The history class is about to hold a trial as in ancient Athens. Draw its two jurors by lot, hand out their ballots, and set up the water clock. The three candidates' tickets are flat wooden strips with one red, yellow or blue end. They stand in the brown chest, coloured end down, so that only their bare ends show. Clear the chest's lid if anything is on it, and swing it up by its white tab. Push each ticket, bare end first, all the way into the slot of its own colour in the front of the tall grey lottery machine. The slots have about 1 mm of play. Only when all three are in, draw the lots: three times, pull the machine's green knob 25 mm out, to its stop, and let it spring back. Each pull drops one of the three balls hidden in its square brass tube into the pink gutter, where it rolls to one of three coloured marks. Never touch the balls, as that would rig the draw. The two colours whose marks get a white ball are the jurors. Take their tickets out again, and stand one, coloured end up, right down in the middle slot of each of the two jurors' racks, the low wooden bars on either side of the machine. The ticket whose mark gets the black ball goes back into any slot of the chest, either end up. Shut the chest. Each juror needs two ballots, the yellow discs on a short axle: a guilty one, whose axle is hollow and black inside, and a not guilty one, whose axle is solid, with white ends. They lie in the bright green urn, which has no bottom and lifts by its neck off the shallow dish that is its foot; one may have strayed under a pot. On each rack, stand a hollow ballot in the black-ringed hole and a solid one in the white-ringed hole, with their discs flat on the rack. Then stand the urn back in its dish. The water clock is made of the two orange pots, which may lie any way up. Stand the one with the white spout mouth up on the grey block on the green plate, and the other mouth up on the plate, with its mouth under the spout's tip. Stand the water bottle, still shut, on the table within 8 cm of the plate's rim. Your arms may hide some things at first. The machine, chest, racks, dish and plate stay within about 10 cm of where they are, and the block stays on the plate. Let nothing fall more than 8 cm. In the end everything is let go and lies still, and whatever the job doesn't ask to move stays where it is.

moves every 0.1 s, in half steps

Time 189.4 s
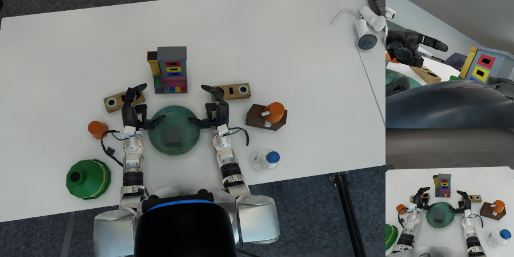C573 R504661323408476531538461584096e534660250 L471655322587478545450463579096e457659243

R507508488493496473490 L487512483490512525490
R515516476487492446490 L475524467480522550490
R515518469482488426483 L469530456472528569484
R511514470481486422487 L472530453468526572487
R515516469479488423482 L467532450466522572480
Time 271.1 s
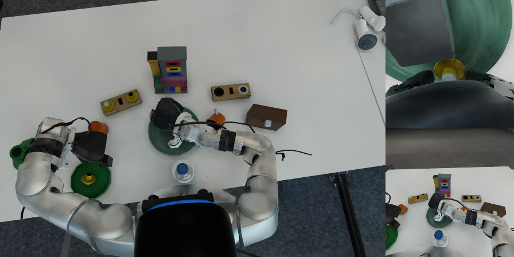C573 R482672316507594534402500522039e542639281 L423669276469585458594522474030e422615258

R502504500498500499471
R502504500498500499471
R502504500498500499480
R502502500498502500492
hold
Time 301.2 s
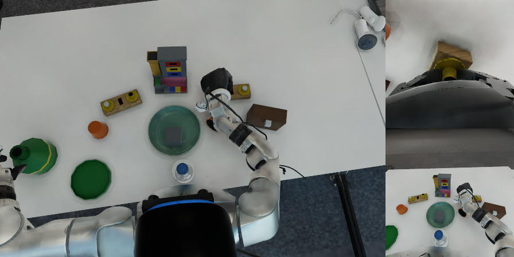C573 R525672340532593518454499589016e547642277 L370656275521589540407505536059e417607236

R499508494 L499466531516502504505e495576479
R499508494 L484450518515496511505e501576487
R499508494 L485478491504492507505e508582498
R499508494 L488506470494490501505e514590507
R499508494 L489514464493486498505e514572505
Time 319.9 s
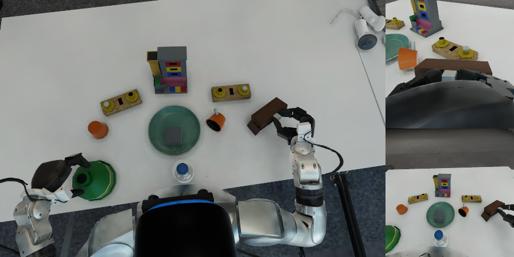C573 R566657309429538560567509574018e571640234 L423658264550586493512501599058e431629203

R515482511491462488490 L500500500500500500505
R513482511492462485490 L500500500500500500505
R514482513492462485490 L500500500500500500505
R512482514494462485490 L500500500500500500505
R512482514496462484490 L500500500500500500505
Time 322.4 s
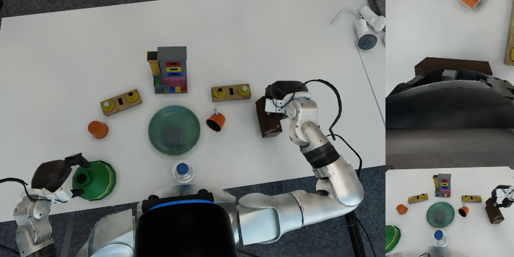C573 R559651312481595477482520596018e577617255 L423658264550586493512501599058e431629203

R491488504509502469490 L500500500500500500505
R491488504509502471490 L500500500500500500505
R497488505510502481490 L500500500500500500505
R503488505508502492490 L500500500500500500505
R505488505505502497527 L500500500500500500505
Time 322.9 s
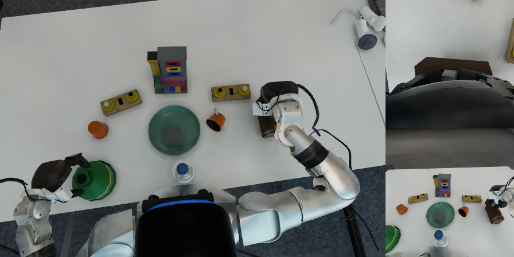C573 R557652311495598479484520597018e577618257 L423658264550586493512501599058e431629203

R506486507506502499527 L500500500500500500505
R506488507506502499520 L500500500500500500505
R508488508506502499514 L500500500500500500505
R508488508506504499511 L500500500500500500505
R508488508506504499509 L500500500500500500505
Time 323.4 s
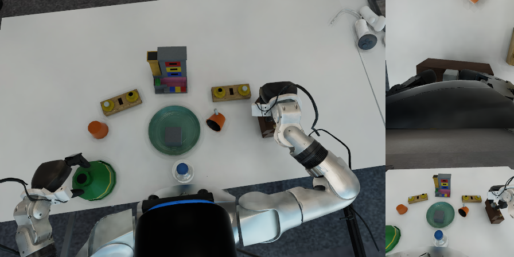C573 R556651311496598478483521596031e577618258 L423658264550586493512501599059e431629203

R509486510506504499508 L500500500500500500505
R509486510508504498508 L500500500500500500505
R511488510508504498507 L500500500500500500505
R511486510508504500507 L500500500500500500505
R511486510508502500507 L500500500500500500505
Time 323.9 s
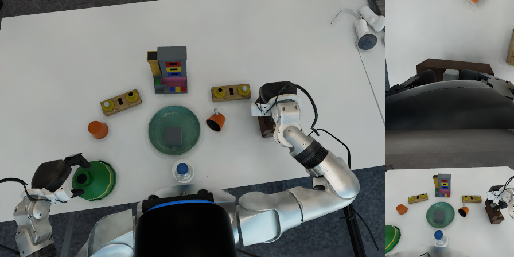C573 R556652311496598478483521596032e576618258 L423658264550586493512501599059e431629203

R509488510506502500507 L500500500500500500505
R509486510506504499507 L500500500500500500505
R511486510506504499507 L500500500500500500505
R511486510508504498507 L500500500500500500505
R511486510508504498506 L500500500500500500505
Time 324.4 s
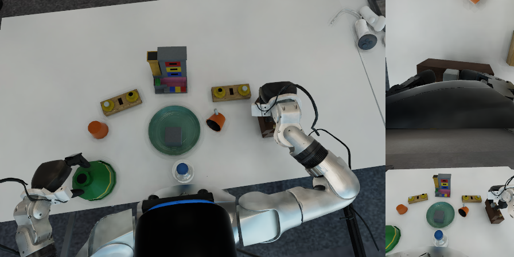C573 R556652311496597478483521596033e576617258 L423658264550586493512501599059e431629203

R511486510508504498506 L500500500500500500505
R511472512508504498506 L492486500500500500505
R512456516508504498506 L482470502500500500505
R513442517508504500507 L476458504500500500505
R511436520508502500506 L474454504502500500505
R508450517508502500505 L484468502502500500505
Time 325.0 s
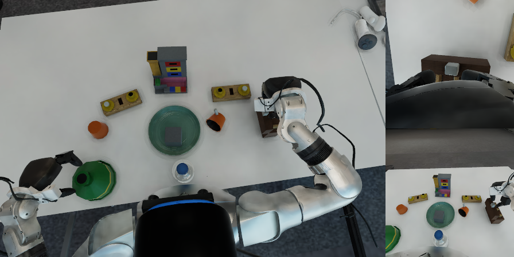C573 R557646312496597477484522596034e576615258 L419652264550586493512501599059e428626205

R508464515510502500505 L490484500502498500505
R523458525519506510494 L506472523514504505500
R537442540528508520494 L516450548527510508500
R544472553533508527487 L525432566538514511500
R542512553533508527489 L530430571540514511500
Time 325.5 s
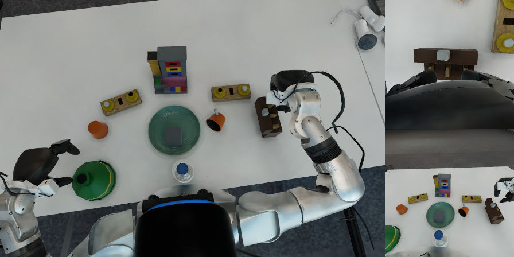C573 R562645316485598485486513598029e577616257 L422643272546588504518486597059e426627208

R534532545530506521489 L541430574546518511500
R524528539526504514493 L550432576550522512500
R518524533523504509493 L562438577556526511496
R517526529520504505495 L569442578559528512500
R517510520515504502500 L579442569560530510500
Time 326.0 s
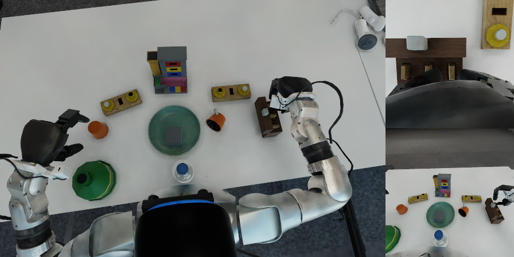C573 R565658321474596494488503599020e576623256 L435627290544583534537449577059e423630218

R515490517512502499500 L587442561561534512500
R512478516512502499500 L594442547562538509500
R510476514512502499500 L600444537562540509500
R510474514512502499500 L604450522562542507494
R509474512510502500500 L606454511561546505494
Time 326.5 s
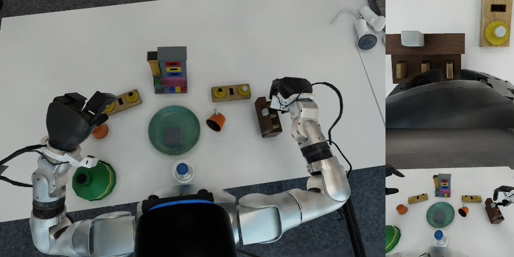C573 R566658322474597496488501599020e576624256 L456612299555562557556423529057e422634233

R507478511508502500500 L605460492559548504494
R506484509506502499500 L602466481559550504500
R503490505 L599478467557550504495
R502496501 L601484458557554506500
L594508448555556505495
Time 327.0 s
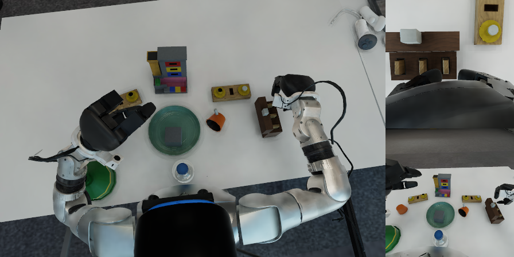C573 R567656323475597499489498599020e576623256 L478604293577534553556423469051e427640247

L588526439553556505500
L578552433549556506495
L571562429548556509500
L546548454529536509500
L523526478515518509500
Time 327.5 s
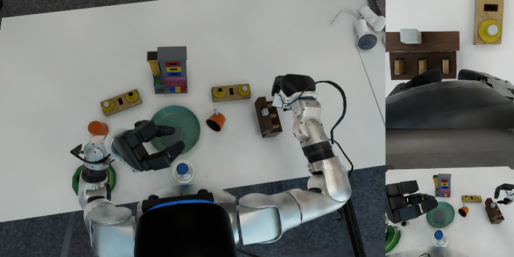C573 R567656323475597499489498599020e576623256 L492612281592522532539440430047e435646252

L509508494505506505500
L508502498
L506500499
L506500499
L504500499
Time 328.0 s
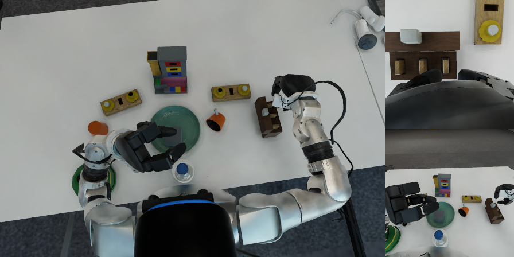C573 R567656323475597499489498599020e576623256 L492613280592522531538441429047e435646253

hold
hold
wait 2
R493510498498498500500
R488520493494496501500
R486528493494496501500
